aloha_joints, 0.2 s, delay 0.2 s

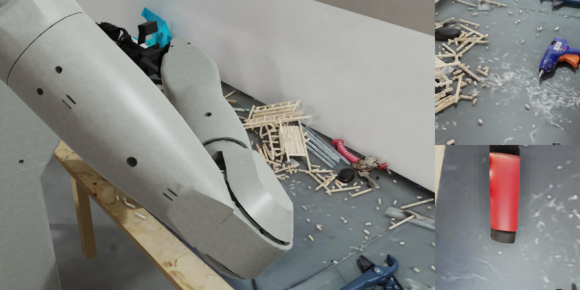R joints -32 -43 64 122 49 -48 96, 364 -80 130, 1 1 -100, 95 30 1, 39. L joints -8 31 0 -105 17 11 64, 490 178 193, 32 -91 -26, -95 -33 0, 50. Camera -136 -877 703, 51 70 -49, 81 -59 0
[-0.143, 0.544, -0.006, -1.829, 0.298, 0.192, 1.115, 0.55, -0.558, -0.747, 1.120, 2.124, 0.858, -0.845, 1.682, 0.43]

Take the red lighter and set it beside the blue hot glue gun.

[-0.143, 0.544, -0.006, -1.829, 0.298, 0.192, 1.115, 0.56, -0.556, -0.751, 1.128, 2.123, 0.863, -0.859, 1.684, 0.44]
